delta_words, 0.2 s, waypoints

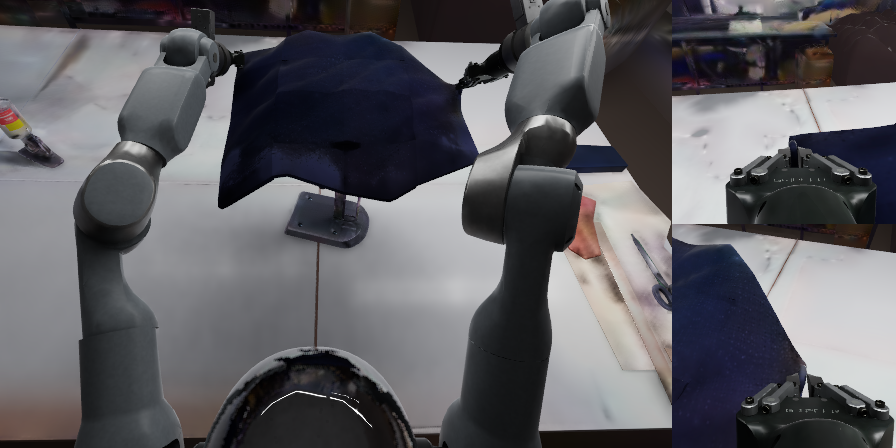R 310 482 752, -19 77 61, 95 1 30, 11. L -236 531 921, 9 49 87, 99 0 -11, 10. Camera 972, 3 81 59, 100 -4 0

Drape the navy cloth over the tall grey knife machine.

R right 0 open 39 L right 0 tipaway 0 open 39
